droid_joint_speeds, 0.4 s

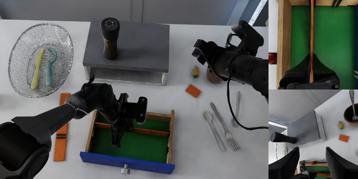R joints 10 89 -79 23 43 22, 424 -179 283, 65 34 -69, -20 -79 -58, 54. L joints -35 118 -78 -29 47 79, 322 7 39, -4 -38 -92, -99 11 0, 5. Camera 5 7 861, 49 -1 -87, 2 -100 3

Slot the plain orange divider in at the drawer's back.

[0.00, 0.00, 0.00, 0.00, 0.00, 0.00, 0.46, 0.01, -0.01, 0.01, -0.02, -0.01, 0.03, 0.82]
